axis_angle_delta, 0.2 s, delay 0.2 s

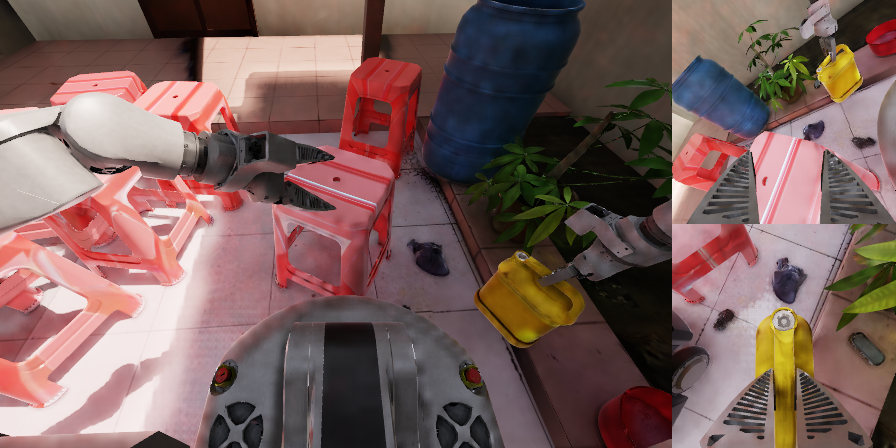R 365 -503 278, 15 10 -98, 46 -89 -2, 26. L 442 42 522, 43 -69 -58, -82 -3 -57, 90. Base. Head 0 50. Camera 40 26 881, 64 0 -77, 0 -100 0

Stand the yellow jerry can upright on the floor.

right position: 1.9 3.5 -0.3; rotation: 0.01 0.05 1.00 14.5; gripper: 0.0
left position: 0.0 0.0 0.0; rotation: -0.24 0.66 -0.71 0.1; gripper: 8.9
base: 0.0 0.0 0.0
